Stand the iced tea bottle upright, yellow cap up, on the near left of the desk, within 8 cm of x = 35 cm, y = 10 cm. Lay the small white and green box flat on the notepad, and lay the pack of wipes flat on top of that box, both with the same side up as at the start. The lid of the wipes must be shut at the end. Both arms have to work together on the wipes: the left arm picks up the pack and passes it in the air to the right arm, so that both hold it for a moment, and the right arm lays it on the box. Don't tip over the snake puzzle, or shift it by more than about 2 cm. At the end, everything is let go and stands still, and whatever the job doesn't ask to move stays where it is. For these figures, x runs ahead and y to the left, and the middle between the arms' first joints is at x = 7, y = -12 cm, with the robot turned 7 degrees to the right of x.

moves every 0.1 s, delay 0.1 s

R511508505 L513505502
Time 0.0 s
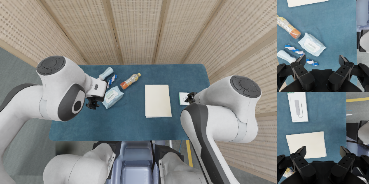C570 R568642275501600500490500401085e556557158 L447638293502600504486505401085e430557172

R522515510500500502500 L526511504500500499500
R531521514500499503492 L536516505499499498495
R529520514500499503492 L533515506499499498495
R526517513500499502491 L531512506500499498493
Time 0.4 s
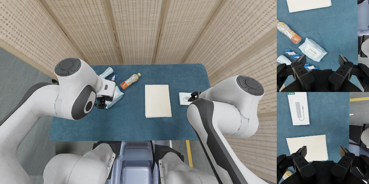C570 R578650280497600500490500400077e557553166 L459643294504600503486504401080e431555177

R526517512 L532512505
R529518513501500502493 L533513505499500498495
R528519513501500503500 L532514506
R527519513500499503493 L532513507499499498495
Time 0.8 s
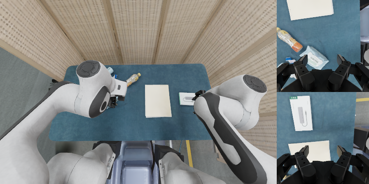C570 R587656284495600500491500400070e560551176 L470648296506600503487504401075e432553183

R526518514500499502500 L532513505
R526518515500499503493 L532513505500499498495
R527518513500499503500 L532513506499499498500
R528518513500500503493 L533513506499499498495
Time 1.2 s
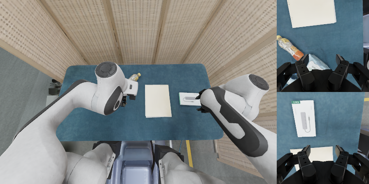C570 R600665290490600500492499400062e564549191 L485654298509600503488504401068e435550193

R526518514501500503500 L533513506499499498500
R526518513501499503495 L533512505500499498495
R527519513500499503500 L531513505500499498500
R527518513500499503500 L533513506499499498500
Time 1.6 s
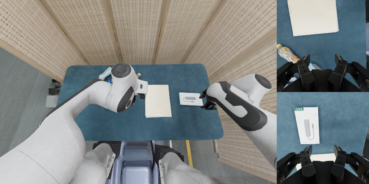C570 R609671294487599500493499400056e568550203 L497659300511599502489503401064e439549202

R527518514501499503500 L533514506499500498500
R528518513501500503500 L533513506499500498495
R527519513500500503500 L532513505500499497495
R526519514500499503500 L532513505499499497494
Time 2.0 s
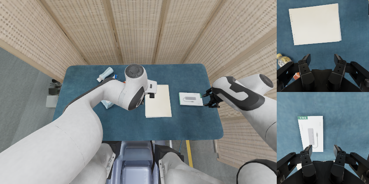C570 R622680300483598501493500400055e573554218 L512665302514599501490503401058e444550214

R526518514 L532514505
R527517513500499503500 L533514506499499498500
R527518512500499503500 L533513506
R526520513500500503500 L532513505500499498500
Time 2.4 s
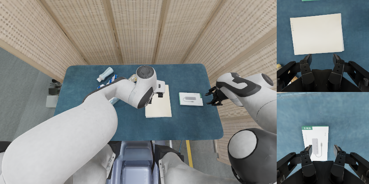C570 R633688305479598500495499400055e578561231 L525671304517598501491502400055e449552224

R525522513500500503500 L532513506
R521524512 L532513506499499498500
R521525511501499502500 L532514506
R514530507 L533513506499500498500
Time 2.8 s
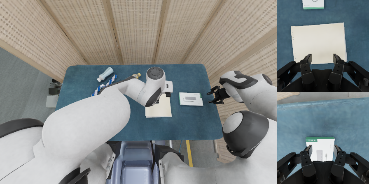C570 R642698309476597500495499400055e585570241 L538676306520598500493501400055e455556234

R509532505 L533513505
R503520503 L532513506500499498500
R500506503 L532514506
R500495502 L532514506500499498500
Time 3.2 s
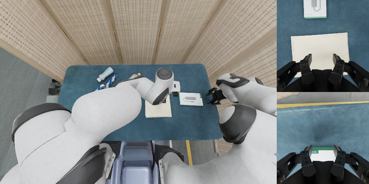C570 R644707310476597501496499400055e588575245 L550681308522597500493501400055e460560241

R500498499 L532514506
R500501498 L531514507499499498500
L532514507
L533514507500500498500
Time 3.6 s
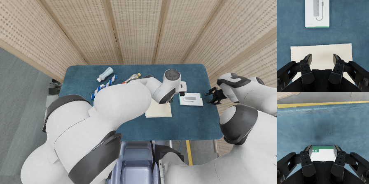C570 R644706310476597501495500400055e588575245 L564687310525597499494500400055e468568249

L532514506
L531515505499499499500
L530517506
L518510505
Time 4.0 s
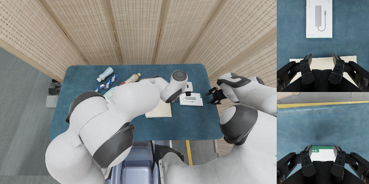C570 R644706310476597501495500400055e588575245 L577693312527596498495500400055e475576254

L514511504500500499500
L512512503
L516516504
L511512502
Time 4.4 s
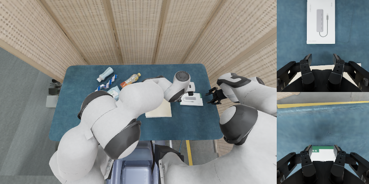C570 R644706310476597501495500400055e588575245 L582697313528596498495500400055e479581257

L505507502
L501508502
L502512501
L503511501
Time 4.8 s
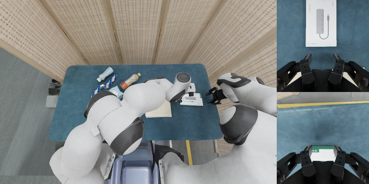C570 R644706310476597501495500400055e588575245 L584702313528596498495499400055e481585258

L503508501
L502506502
L502508502
L502508501
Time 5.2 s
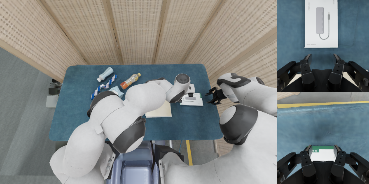C570 R644706310476597501495500400055e588575245 L585704313528596498495499400055e482587259

L502505501
L501502501
hold
hold
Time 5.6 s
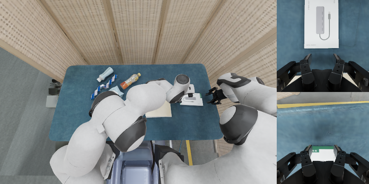C570 R644706310476597501495500400055e588575245 L585706313528596498495500400055e483588259

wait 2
R500508501 L500508501
R499516502 L499516502
R498519502 L501519502
R499515502 L502515502
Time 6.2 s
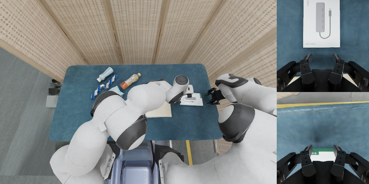C570 R644710311476597500496499400055e589577246 L585710314528596498495499400055e484590260

R498507501 L504507501
R497505501 L504505500
R494504501 L505504500
R493503501 L507504500
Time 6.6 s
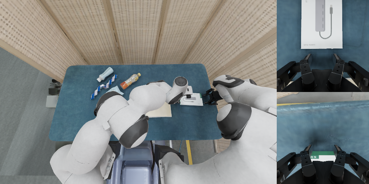C570 R643714311476597500496499400055e589578248 L586713314528596498495500400055e485593261

R492501500 L508501501
R492500500 L508500500
R492498500 L507500501
R491498500 L507500501
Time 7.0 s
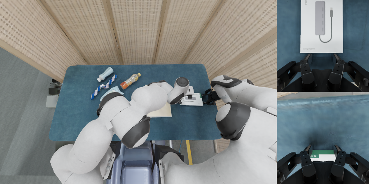C570 R641715311477597501495500400055e589578248 L589714314528596498495500400055e487595261

R491495501 L507496500
R491491500 L506492500
R491479500 L506479499
R491469499 L506467498
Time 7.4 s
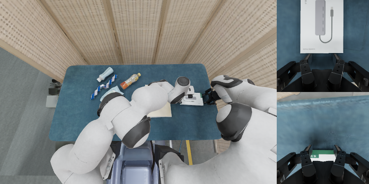C570 R642711311478597502495500400055e588576247 L589712314527596498495500400055e487594260

R491478498 L505474498
R490494498 L505490497
R491506498 L506504497
R492503500 L507501499
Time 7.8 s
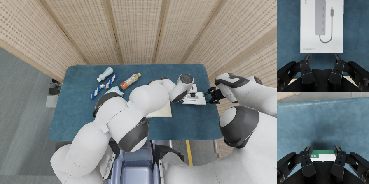C570 R641706311477597501495500400055e586573244 L588707314526597498495499400055e486591259

R492498501 L507495500
R492498500 L506495499
R491499500 L506496499
R491499500 L506497499
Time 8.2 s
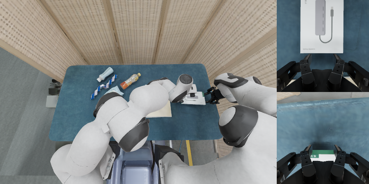C570 R641706311478597501495500400055e586573244 L589706314526596498495500400055e485590259

R491499500 L506496499
R477497499 L493495499
R464496499 L479493498
R454496499 L470492498
R456497499 L472493497
R460499498 L476496496500499498500
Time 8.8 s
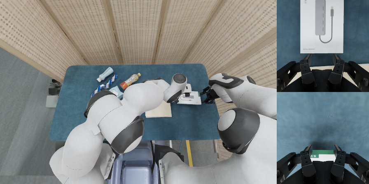C570 R630704311477597501495500400055e582569242 L578705314526597498495499400055e480584259

R460499498 L476496496
R458499499500499502500 L474496496
R458499499 L474495497
R459499499 L474496496501499498500
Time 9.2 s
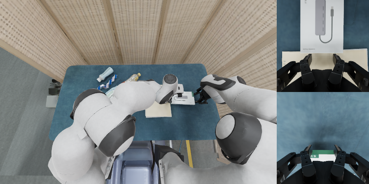C570 R617704311477597501496500400055e577566239 L564705313526597498496499400055e473578258

R459499499500499502500 L475496496
R459499499 L475496496500499498500
R459499499499499501500 L475496497
R459499499 L474496497500499498500
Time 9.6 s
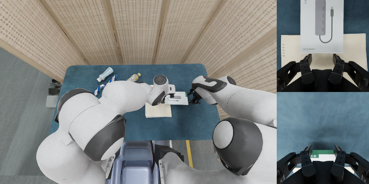C570 R602704311477597500497500400055e572563237 L549705313526597499497499400055e466572256

R458499499 L474496496
R459499498500499502500 L475496496
R460499498 L476497497501499498500
R459500499 L476498497
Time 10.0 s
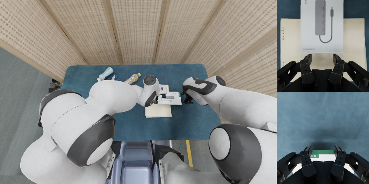C570 R588704311476597500499500400055e568561235 L535705312526597499499500400055e459567254

R459501498 L475499497
R472500498 L488497498
R476502498 L493500498
R478504498 L494502497
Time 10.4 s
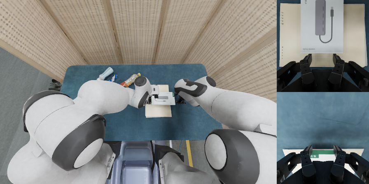C570 R579705311477597500499500400055e565561234 L526705311526597500499500400055e455565253

R471506499 L488504498
R478504500 L494501499
R486505499 L502501499
R489507499 L505503498
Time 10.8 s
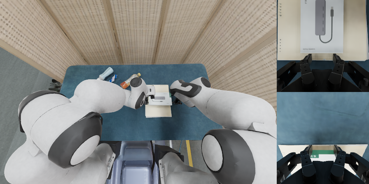C570 R573707310477597500499500400055e564561235 L520708311526596500499500400055e452565254

R486508500 L502506498
R486507500 L502506499
R487504500 L503504499
R487504500 L503504499
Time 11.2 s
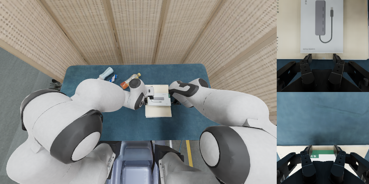C570 R571710310476597500499500400055e564562237 L518710311527596500500500400055e452566256

R487506500 L503505499
R488505500 L504504499
R490502500 L506501499
R491499500 L507498500
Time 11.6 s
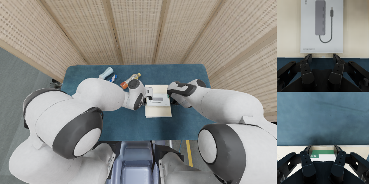C570 R569712310477597500499500400055e564563239 L517712311527596500500500400055e452567257

R491499500 L507498500
R491499500 L507498499
R491499500 L507498499
R491499500 L507498499
R491499500 L507498499
R491499500 L507498499
R496499500 L503498499
R500499500 L498498499
R504497500 L495496499
R508496500 L491495499
R510491499 L489491500
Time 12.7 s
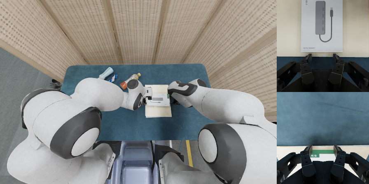C570 R570712310476597500499500400055e564563238 L515712311527596500499500400055e451566256

R509486498 L490487499
R508476499 L491477499
R507470498 L492470498
R506466497 L493466498
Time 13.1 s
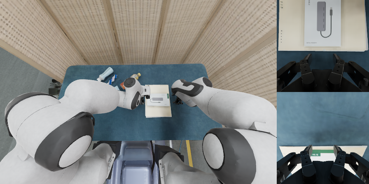C570 R574705311476597500499500400055e565560234 L512705311527596500500501400055e448562251

R504466497 L494467498
R502481497 L497482498
R500495498 L499495498
R499504498 L500504498
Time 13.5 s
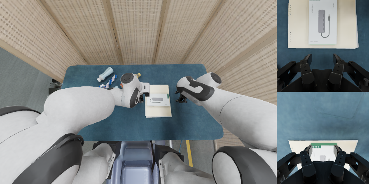C570 R576694310475597500499500400055e565556226 L510694311527596500499500400055e446557241

R499502500
hold
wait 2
L486500502499496501506
L471500503499492502506
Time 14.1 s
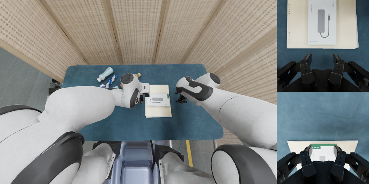C570 R576695310475597500499500400055e565556227 L509695311528596500500500400056e446557241

L462500504499491504510
L465499502499491504506
L469500502498491504510
L466500503498490504506
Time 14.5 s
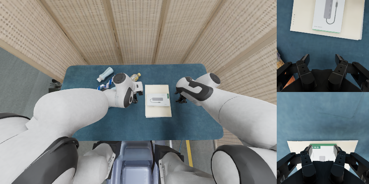C570 R576695310475597500499500400055e565556226 L495695312523597502514499401068e444555238

L465501504498490505510
L466500503499490505506
L467500503499489505510
L466500503499489504506
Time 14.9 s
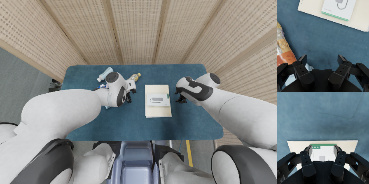C570 R576695310475597500499500400055e565556226 L479695314516599503532498405080e442554235

L466500503498490504500
L466500503498490505500
L466500504498490505500
L466500504499489505500
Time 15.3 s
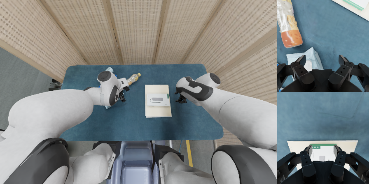C570 R576695310475597500499500400055e565556226 L465695315510599502546498411085e440553233

L466500503499490504500
L467500503499491504500
L481500501499494503500
L483501502499495503500
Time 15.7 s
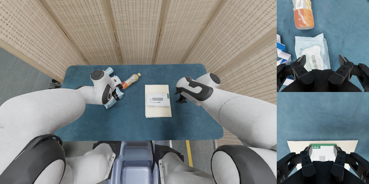C570 R576695310475597500499500400055e565556226 L453695316505600502557499418085e438553233

L484502502499495502500
L479502503499495502500
L486502502499497501500
L492504501499498501500
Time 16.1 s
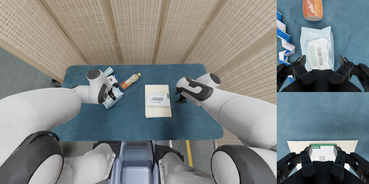C570 R576695310475597500499500400055e565556226 L446696317502600501563500422085e436553234

L493506501
L491507502499498501500
L493505503
L494504502500498501500
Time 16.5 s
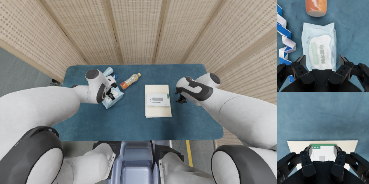C570 R576695310475597500499500400055e565556226 L443697317502600500565499424085e435554235

L494505501
L493506501500499501500
L495504501
L497502501
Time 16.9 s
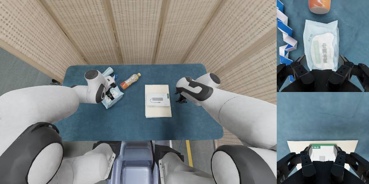C570 R576695310475597500499500400055e565556226 L441699317501600500566500425085e435554237

hold
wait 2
L500508500
L501514499
L502517499
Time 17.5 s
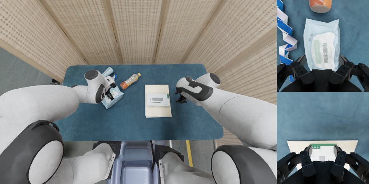C570 R576695310475597500499500400055e565556226 L441701317501600500566500425085e434555238

L502512500
L501507500
L501506500
L500507500
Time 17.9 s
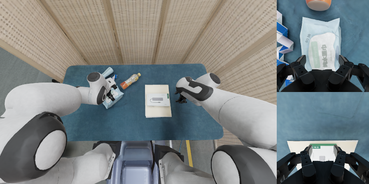C570 R576695310475597500499500400055e565556226 L441705317501600500566500425085e434556242

L500508500
L500508501
L500505501
L500502501500500501460
